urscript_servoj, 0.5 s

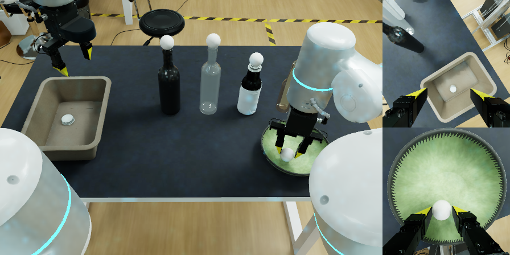R joints -113 73 -32 114 -79 41 140, 594 -279 41, -1 1 -100, -35 -93 0, 39. L joints 84 76 -17 102 95 -21 7, 735 312 252, 0 0 -100, -86 51 0, 81. Camera 44 17 789, 66 -2 -75, -1 -100 1
servoj([-1.9736, 1.2735, -0.5576, 1.9973, -1.3774, 0.7157, 2.4502]) # right
rq_move(133) # right
servoj([1.4588, 1.3239, -0.3045, 1.7872, 1.6652, -0.3742, 0.1194]) # left
rq_move(3) # left

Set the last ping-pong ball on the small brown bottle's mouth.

servoj([-2.0277, 1.3293, -0.4954, 2.0387, -1.3224, 0.6765, 2.4203]) # right
rq_move(154) # right
rq_move(0) # left
